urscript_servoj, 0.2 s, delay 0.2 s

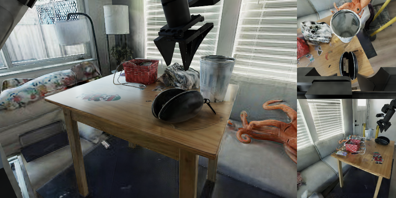R joints -19 130 132 -68 -5 -10, 467 -157 148, 41 -6 -91, -14 -99 0, 66. Camera 105 -440 244, 62 67 -40, 73 -68 -1
servoj([-0.3375, 2.2625, 2.2995, -1.1823, -0.0840, -0.1781])
rq_move(29)

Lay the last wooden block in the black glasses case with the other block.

servoj([-0.3383, 2.2630, 2.3108, -1.2209, -0.0846, -0.1788])
rq_move(0)
